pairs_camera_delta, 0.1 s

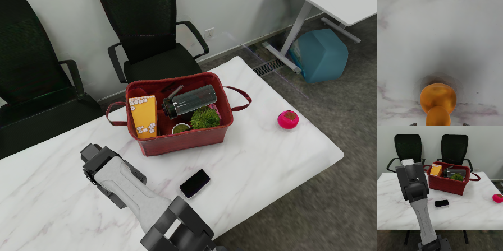R -172 232 676, -4 48 88, 60 -69 40, 63. Camera 775, 0 -51 -86

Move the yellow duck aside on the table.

position x=+2 y=+14 z=+11 rotation rx=-2.2 ry=+2.1 rz=-1.2 grip=+2
